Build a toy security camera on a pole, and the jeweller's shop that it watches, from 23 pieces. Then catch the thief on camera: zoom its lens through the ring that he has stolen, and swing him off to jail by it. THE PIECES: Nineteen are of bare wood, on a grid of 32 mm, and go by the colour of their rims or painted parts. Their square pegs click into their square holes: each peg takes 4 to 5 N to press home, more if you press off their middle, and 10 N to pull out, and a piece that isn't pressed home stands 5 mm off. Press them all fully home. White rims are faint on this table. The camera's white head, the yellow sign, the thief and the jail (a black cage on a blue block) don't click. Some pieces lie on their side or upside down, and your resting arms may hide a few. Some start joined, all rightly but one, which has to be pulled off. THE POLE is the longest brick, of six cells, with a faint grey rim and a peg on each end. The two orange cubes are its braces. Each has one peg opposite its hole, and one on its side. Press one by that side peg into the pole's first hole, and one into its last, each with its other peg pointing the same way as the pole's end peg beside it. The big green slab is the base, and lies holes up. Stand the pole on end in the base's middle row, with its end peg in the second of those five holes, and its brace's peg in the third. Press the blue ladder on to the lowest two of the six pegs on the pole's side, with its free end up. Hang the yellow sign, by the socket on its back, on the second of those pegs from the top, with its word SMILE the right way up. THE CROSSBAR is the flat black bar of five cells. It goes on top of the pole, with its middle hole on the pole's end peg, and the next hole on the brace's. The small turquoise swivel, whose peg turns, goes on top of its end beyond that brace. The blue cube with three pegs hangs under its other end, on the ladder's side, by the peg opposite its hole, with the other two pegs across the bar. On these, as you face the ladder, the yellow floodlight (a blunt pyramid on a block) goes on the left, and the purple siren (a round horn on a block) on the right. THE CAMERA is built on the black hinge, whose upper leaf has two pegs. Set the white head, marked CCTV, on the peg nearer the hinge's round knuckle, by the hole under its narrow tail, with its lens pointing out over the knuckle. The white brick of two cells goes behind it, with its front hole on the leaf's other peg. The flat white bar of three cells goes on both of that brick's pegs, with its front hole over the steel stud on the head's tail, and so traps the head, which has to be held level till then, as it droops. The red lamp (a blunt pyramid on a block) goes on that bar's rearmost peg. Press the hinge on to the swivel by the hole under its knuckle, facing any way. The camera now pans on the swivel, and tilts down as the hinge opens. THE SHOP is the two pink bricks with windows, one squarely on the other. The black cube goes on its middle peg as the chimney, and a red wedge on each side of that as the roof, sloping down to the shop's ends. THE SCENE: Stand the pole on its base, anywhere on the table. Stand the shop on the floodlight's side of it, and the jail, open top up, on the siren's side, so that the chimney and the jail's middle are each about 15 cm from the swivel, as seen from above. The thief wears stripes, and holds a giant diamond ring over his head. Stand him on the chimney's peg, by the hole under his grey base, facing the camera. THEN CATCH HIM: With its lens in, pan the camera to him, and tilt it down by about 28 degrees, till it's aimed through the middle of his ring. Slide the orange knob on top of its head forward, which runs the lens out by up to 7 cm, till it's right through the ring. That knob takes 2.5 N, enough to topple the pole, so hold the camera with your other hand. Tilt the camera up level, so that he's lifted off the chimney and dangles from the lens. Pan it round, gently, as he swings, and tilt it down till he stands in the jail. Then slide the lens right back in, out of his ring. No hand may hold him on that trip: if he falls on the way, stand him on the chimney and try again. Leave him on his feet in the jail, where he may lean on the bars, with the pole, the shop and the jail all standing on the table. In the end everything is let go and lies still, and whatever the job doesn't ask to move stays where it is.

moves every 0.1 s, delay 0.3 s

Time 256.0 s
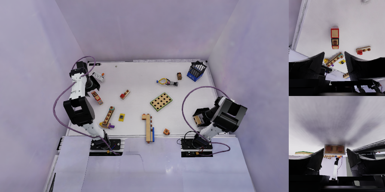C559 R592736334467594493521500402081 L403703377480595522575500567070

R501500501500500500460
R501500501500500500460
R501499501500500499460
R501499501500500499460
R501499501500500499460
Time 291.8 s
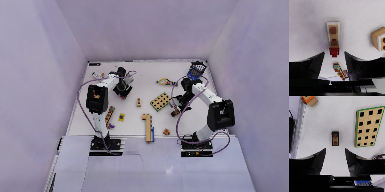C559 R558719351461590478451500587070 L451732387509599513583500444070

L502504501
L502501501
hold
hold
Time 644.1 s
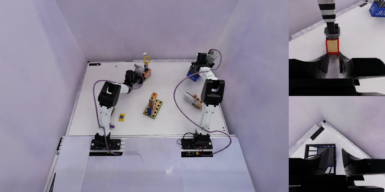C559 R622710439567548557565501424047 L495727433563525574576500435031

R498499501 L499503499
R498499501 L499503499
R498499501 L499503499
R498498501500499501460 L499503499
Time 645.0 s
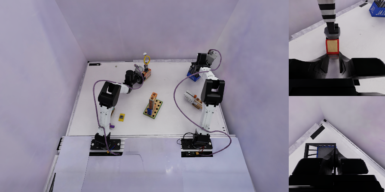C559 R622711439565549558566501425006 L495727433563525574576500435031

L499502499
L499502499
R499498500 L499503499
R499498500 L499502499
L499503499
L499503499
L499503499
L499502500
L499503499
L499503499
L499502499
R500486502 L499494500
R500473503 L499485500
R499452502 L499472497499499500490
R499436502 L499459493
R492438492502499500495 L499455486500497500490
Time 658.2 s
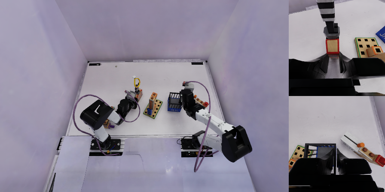C559 R565711374509550586599499490027 L480728378541528587591499458050

R500496501 L502487505504500497500
R500496501 L502487505504500497500
R501493499 L501487503504500498500
R502491496500501499500 L500486502503500499500
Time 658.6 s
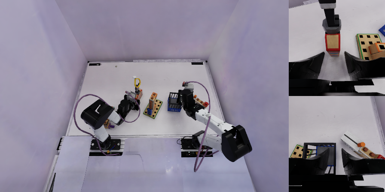C559 R565712374509551586599499490045 L479730377541531586591499458070

R503489492499501499500 L498485500
R504485490499502498500 L498482499502500499500
R504478490 L498477499503499498500
R503474491 L499475499503499498500
R501469491501501500500 L498474498503499498500
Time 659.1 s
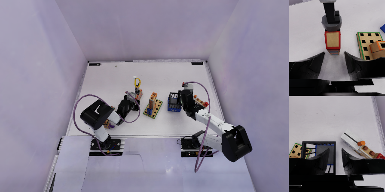C559 R566713372510553584599497490045 L478731376540534585591499458070

R499465490 L497476496
R490458492500497501500 L495475494
R482452493500494502500 L494474492502499499500
R480454496499493502500 L495475493
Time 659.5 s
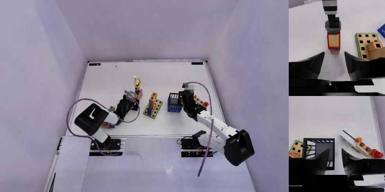C559 R566710368511554583599495490045 L478727374540534585591499458070

R477457498498491501517 L495474493
R474462499497489500517 L493475493502498500500
R468463500496487500513 L492474493
R473470500497489500500 L494476496502498500500
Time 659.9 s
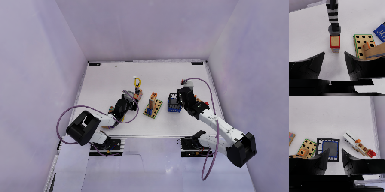C559 R560698367505554584600496496047 L476721372540533585591499458070

R467464499496486500500 L489468499503496499500
R461457498496483499500 L484459502503493499500
R450448496495479498500 L473443508506489498500
R446445493496476498500 L464427516509485497500
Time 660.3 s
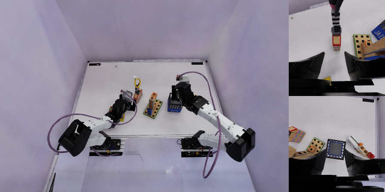C559 R552690367497557582600496506061 L473717369539534585591500459070

R447452487495475497500 L454426516508482498500
R448458482494475495500 L450432510506481499500
R453469479494476495500 L454442502504484500500
R457477478494477496500 L459449496504486500500
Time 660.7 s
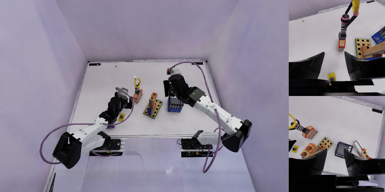C559 R536676368483560578597496524061 L466704370531531590594500467070

R463484477495479496500 L463452493505488500500
R476486483496484497500 L475463495504491500500
R474485482498484498500 L474459496506491499500
R472485480498484499500 L473455497508490499500
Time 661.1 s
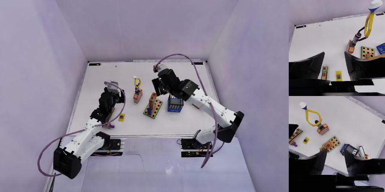C559 R520669364470564571590494543061 L454690371518528594598500481070

R465484477498481499500 L467447496510488498500
R471485482498484500500 L474449497511491498500
R472487480498484500500 L473450504511490499500
R471487478498484500500 L471454511510489500500
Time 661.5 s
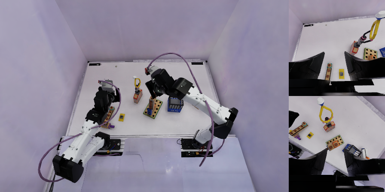C559 R512668360464569563583493555061 L446684369510529595599501490070

R464484473498481500500 L466452517511487500500
R472485479499484501500 L475457514510491500500
R472492483499485501500 L477460513510492501500
R471497487499485501500 L478458513511492501500
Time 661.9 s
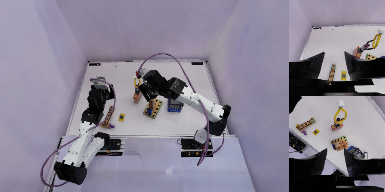C559 R500667353456572554573494568061 L436674370498523597600500502070

R461497487500483502500 L472453515512491501500
R465496488500484502500 L477454513513493501500
R467503492500485501500 L478455512513493501500
R469506497500486502500 L480456511513494502500
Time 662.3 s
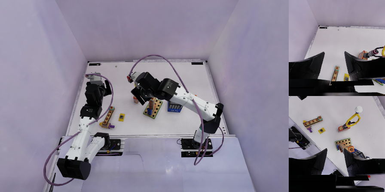C559 R491668349451574547564494577061 L429672374488525596599501512070

R466510500500486502500 L476453513513493502500
R469506500500488503500 L480455511513494502500
R468508499500487502500 L481456510513495503500
R469509499500487502500 L483457508513496503500
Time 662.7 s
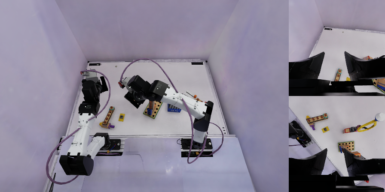C559 R482676346450578538554493584061 L422669377480524595598501521070

R467513499500486502500 L480456509513495503500
R472508499500488503500 L484457508512496503500
R473512498499487502500 L486458507512497503500
R472512498499487503500 L487459506512497503500
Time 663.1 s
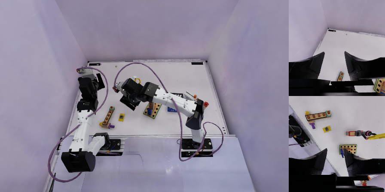C559 R475685346452582532546493588061 L416667379473522594596501527070

R469515498499486503500 L484459506512496503500
R474509497499488503500 L488460506512497503500
R474512496499488503500 L489461506512498503500
R474512495498487504500 L490461505512498503500
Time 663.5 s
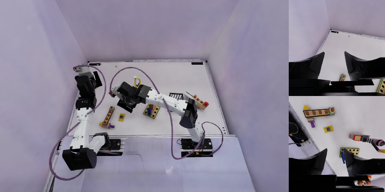C559 R471694346454585526539494592061 L412665381470521593595501531070

R473511496498487504500 L489461504512498503500
R471517495498486504500 L492461504511499504500
R472520495497487504500 L495462503511500504500
R476512495498488505500 L498463502511501504500
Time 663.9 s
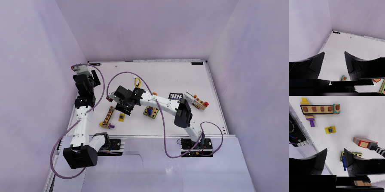C559 R466706345456588519531495595061 L409664382466521592594501535070

R478509496498490506500 L498464502511501503500
R479505497499491507500 L498464502511501503500
R479503498499492507500 L498464502511500503500
R481505498499493506500 L498464502511500503500
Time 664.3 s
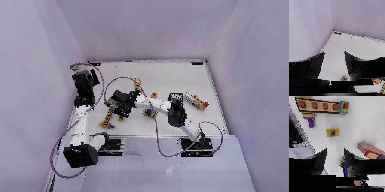C559 R462717343459590512523498597061 L408663382465520592594501535070

R485507497499494505500 L498464502511500503500
R487504498499495505500 L498464502511500503500
R488501498499495505500 L499464502511500503500
R489499498499496505500 L498464502511500503500
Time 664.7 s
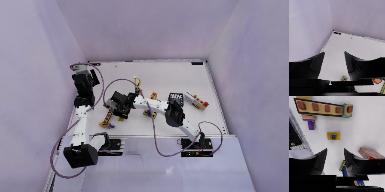C559 R459722343457590510519498598061 L407663382465520592594501535070

R490502497499496504500 L499468502510500503500
R491504497499496504500 L499475501508501502500
R492505497499496504500 L499478500507500502500
R493503497499496503500 L499478500507500502500
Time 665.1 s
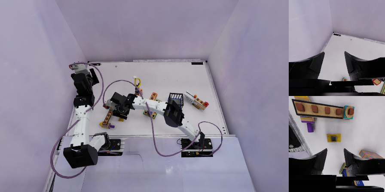C559 R457724343456589510519498598061 L407660383465517592594501535070

R493500498499496504500 L499478500507500502500
R492496498499496504500 L499478500507500502500
R492495498499496504500 L499479500506500502500
R493493498499496504500 L499479500506500502500
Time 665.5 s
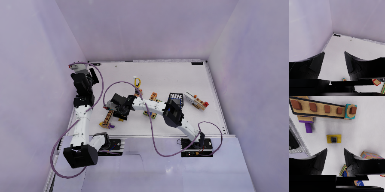C559 R457727343456589510518498598061 L407660383465516592594501535070

R493493498499496504500 L499480500506500502500
R493494498499496504500 L499483499505500502500
R493494498499496503500 L499485499505500502500
R493494498499496503500 L499485499504500502500
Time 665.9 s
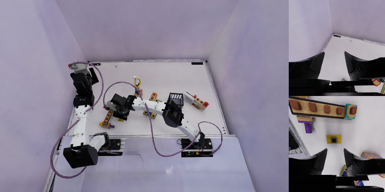C559 R457727343456589510518498598061 L407658383465515593594500535070

R494494498499496503500 L499485499504500501500
R494493498499496503500 L499486499504500501500
R493491498499496504500 L499486499504500501500
R493491498499496504500 L499487499504500501500
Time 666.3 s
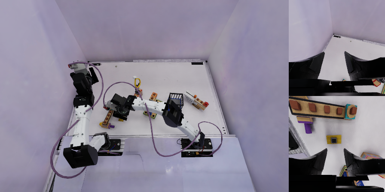C559 R456728343456589510518498598061 L407658383465514593594501535070

R493491498499496504500 L499487499504500501500
R493491498499496504500 L499487499504500501500
R493491498499496504500 L499487499504500501500
R494492498499497504500 L499487499504500501500
R494492500499498503500 L499487499504500501500
R495492501500499503500 L500489499503500501500
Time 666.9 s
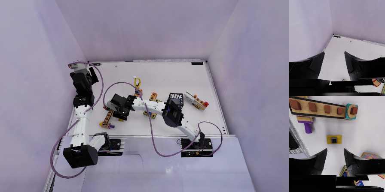C559 R456728343456589509518499598061 L407658383465514593594501535070

R496492501 L500492499
R497492502 L501495499
R497493502 L501497499
R497493502 L501497499
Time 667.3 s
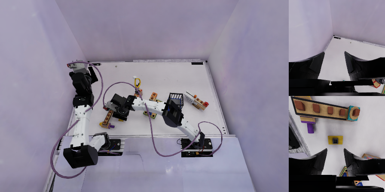C559 R456728342454589507515500599061 L407655383465512593593500535070

R497493502 L500497499
R497493502 L500497499
R497493502 L501497499
R497493502 L501498499
R497493502 L501498499
R494500502 L500498499
R491506502 L501498499
R491507502 L501498499
R490512501 L501498499
R490512501 L501498499
R490510501 L500498499
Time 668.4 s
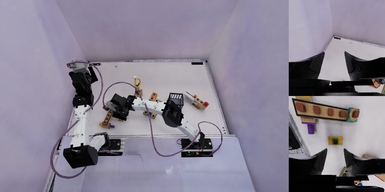C559 R455728342454588507515500599061 L407655383465512593593500535070

R491504501 L500498499
R491502501500500503500 L501498499
R491502501500500503500
R490503501500501503500
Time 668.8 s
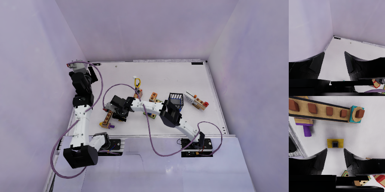C559 R454733342454589507515500599061 L407655383465512593594500535070

R492506501
R493507501
R493504500
R494501500
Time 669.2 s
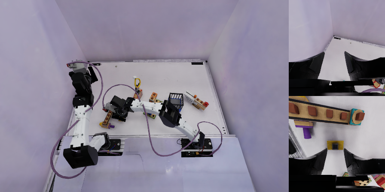C559 R452734342453588507515500599061 L407655383465511593594500535070

R494500500
R495500500
R495500500
R495500500
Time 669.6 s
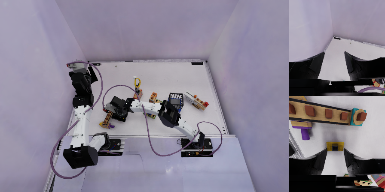C559 R452735343453588507515500599061 L407654383465511593594500535070

R495500500
R495500500
R496500500
R496500500
R497500500
R497500500
R497500500
R497500500
R497500500
R497500500
R497500500
R497500500
R498500499
R498500499
hold
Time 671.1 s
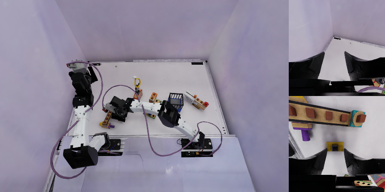C559 R451735343452588507515500599061 L407654383465511593594500535070

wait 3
R499500500500501500460
R499500500500501500460
R500501499499500500460
R501501500500500500476
R501501500500500500479
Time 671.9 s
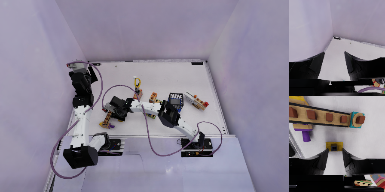C559 R451735343452587507515500599051 L407654383465511593594500535070

R501501500500500499480
R502501500500500499480
R502501500
R502501500
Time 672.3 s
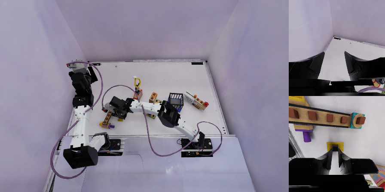C559 R450735343451587507515500599021 L407654383465511593594500535070

R502501500
R502501500
R502501500
R502501500
R502501500
R502501500
R502501500
R502501500
R502501500
hold
R502501500
R502501500
R502501500
hold
R502501500
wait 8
R500490501
R499478501
R498464501
R498453502500500502490
R500454501
R506455498498502504490
R511455496495503505490
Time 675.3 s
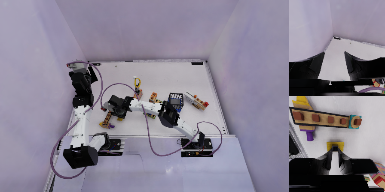C559 R450730343452588507515500599022 L407654383465511593594500535070

R514452495493504507490
R518438493492505514490
R520428492491507519490
R523426492490508523490
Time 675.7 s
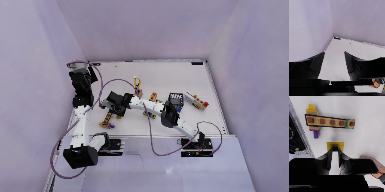C559 R450722342452588506515501599022 L407654383465511593594500535070

R516426495491508527490
R516435492491507528490
R517444489491506527490
R520449486490505527490
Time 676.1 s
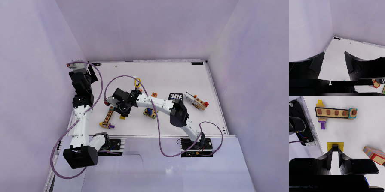C559 R460710338448585500521513597022 L407654383465511593594500535070

R522449486490505528490
R523446490489506530490 L514502500501505500512
R523443494489508532490 L529503501502511501512
R520444497489507532490 L542505499503515501509
